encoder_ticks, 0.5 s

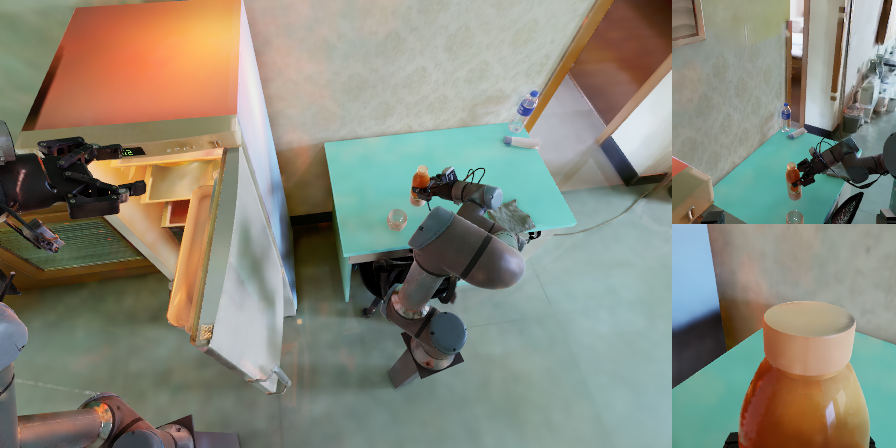R joints 33 -85 130 -148 -35 -253, 534 -632 197, 75 34 -57, 40 -91 -1, 65. L joints 37 -99 46 -99 -107 -170, 314 129 876, 28 -84 -47, -95 -32 0, 87. Camera -138 -43 1331, 47 -17 -86, -35 -94 0
2422,1085,3532,360,1647,-835,65,2472,925,2570,927,833,111,87

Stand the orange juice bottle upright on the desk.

2282,1194,3654,258,1736,-1003,24,2472,925,2570,927,833,111,87
